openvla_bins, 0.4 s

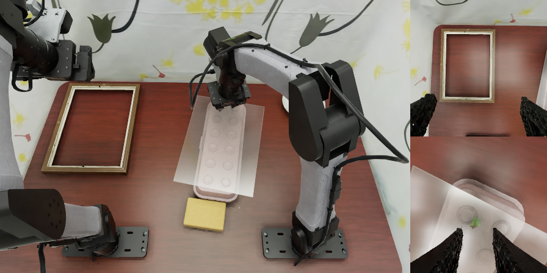R 58 -89 804, -3 36 93, 97 -23 12, 37. L -279 -131 569, 1 5 100, 100 3 -1, 94. Camera 732, 1 -50 -86

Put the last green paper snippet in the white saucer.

128 128 128 128 127 127 103 128 128 128 128 128 128 255
